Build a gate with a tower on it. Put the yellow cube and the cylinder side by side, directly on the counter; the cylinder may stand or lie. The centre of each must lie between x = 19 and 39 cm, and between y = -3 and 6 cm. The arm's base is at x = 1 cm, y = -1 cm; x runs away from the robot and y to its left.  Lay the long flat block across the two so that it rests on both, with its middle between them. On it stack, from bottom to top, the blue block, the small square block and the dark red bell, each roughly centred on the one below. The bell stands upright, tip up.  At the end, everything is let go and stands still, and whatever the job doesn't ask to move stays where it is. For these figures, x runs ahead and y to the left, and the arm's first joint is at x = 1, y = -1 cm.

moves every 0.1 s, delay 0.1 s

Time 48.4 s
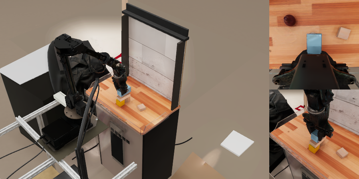C539 R486720528512598514432498573028

R497502501
hold
R500499502
hold
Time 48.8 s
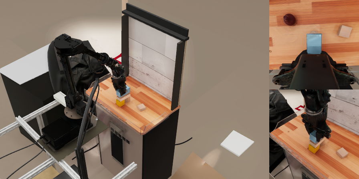C539 R485721528513598514433498574028

hold
hold
hold
hold
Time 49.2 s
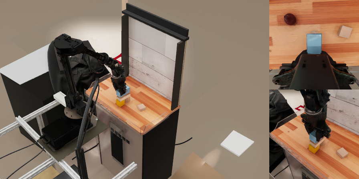C539 R485721528513598513432499574028

hold
R500502500
R501505499
R500507498499499500490
R499507498
